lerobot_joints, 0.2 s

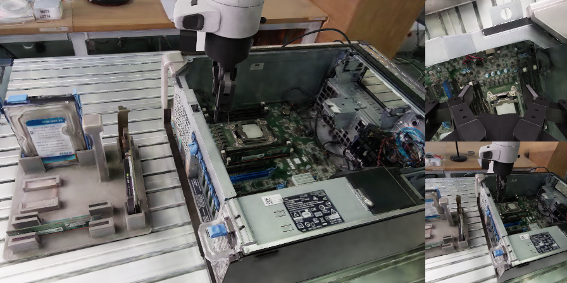R joints 31 -10 -14 -165 -4 155 44, 333 111 120, 0 1 -100, -93 -37 0, 70. Camera 791 213 485, -69 -15 -71, -33 94 12
{"j1.pos": 30.9, "j2.pos": -10.5, "j3.pos": -14.0, "j4.pos": -165.2, "j5.pos": -3.8, "j6.pos": 155.0, "j7.pos": 43.8, "grip.pos": 82}

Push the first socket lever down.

{"j1.pos": 30.8, "j2.pos": -8.0, "j3.pos": -13.2, "j4.pos": -165.2, "j5.pos": -4.7, "j6.pos": 157.3, "j7.pos": 45.7, "grip.pos": 82}
